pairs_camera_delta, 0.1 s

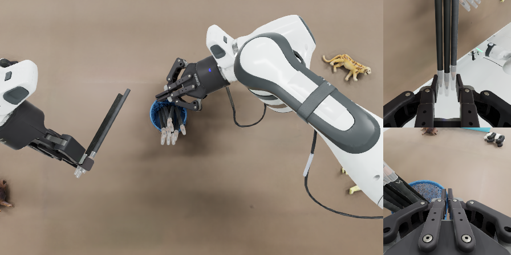R -68 -72 793, -84 34 42, -32 -94 11, 6. L -204 65 625, 52 53 67, 77 5 -63, 29. Camera 883, 1 -12 -99

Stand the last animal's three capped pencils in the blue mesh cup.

R: position x=+0 y=+0 z=+0 rotation rx=-0.1 ry=+0.0 rz=+0.0 grip=-6 | L: position x=+41 y=-41 z=-8 rotation rx=-19.5 ry=-2.5 rz=-11.9 grip=-29
